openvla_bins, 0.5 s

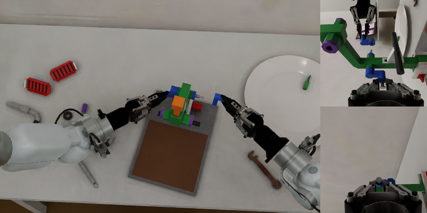R 164 -19 992, -67 -67 30, 0 41 91, 16. L 14 -32 1062, 87 -44 21, -1 42 91, 16. Camera 1092, 0 -42 -91

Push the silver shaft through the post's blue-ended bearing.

121 126 128 128 129 128 0 128 128 128 128 128 128 0
